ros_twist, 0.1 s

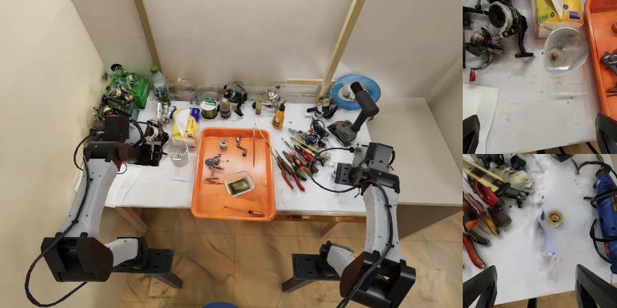R 272 -382 168, 54 -8 -84, -14 -99 0, 67. L 303 303 210, 53 -9 -84, -11 -99 4, 98. Camera -155 0 960, 53 2 -85, 3 -100 0

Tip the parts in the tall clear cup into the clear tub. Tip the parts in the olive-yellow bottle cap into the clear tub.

right_twist: {linear: {x: 0.026, y: -0.050, z: -0.251}, angular: {x: -0.05, y: -0.45, z: -0.31}}
right_gripper: {position: 0.058}
left_twist: {linear: {x: 0.074, y: -0.092, z: -0.184}, angular: {x: -0.05, y: -0.51, z: -0.32}}
left_gripper: {position: 0.098}
